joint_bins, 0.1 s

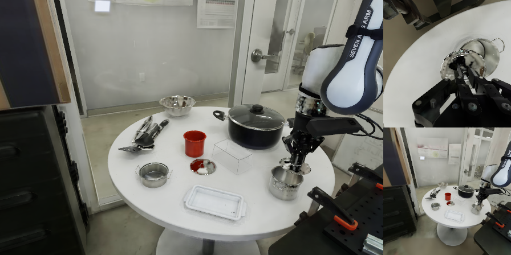R joints -17 17 0 -161 -26 179 32, 339 -60 110, -1 1 -100, 39 92 0, 18. Camera 38 552 519, 74 -50 -45, -56 -83 2

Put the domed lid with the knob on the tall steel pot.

128 128 128 128 128 128 128 0
